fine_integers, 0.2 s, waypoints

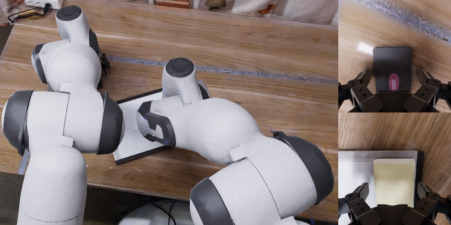R 519 50 42, 0 0 -100, -89 -45 0, 85. L 673 369 13, 0 0 -100, 41 -91 0, 85. Camera 20 7 1131, 44 6 -90, 13 -99 0
51887,4961,4152,26719,-16516,-80,8497,67293,36926,1298,-30696,-6522,9,8498

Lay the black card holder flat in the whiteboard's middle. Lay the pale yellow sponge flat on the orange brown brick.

51687,5287,3380,26751,-16566,-287,8483,67291,36925,1297,-30681,-6713,76,8500
